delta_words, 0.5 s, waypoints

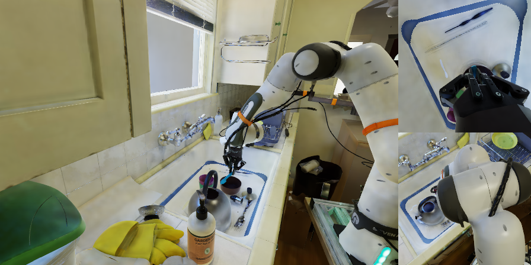R 198 552 930, -4 100 4, 78 6 -63, 18. Camera 636, 1 33 94, 100 -3 0

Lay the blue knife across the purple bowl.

R left 2 down 14 ccw 2 close 17
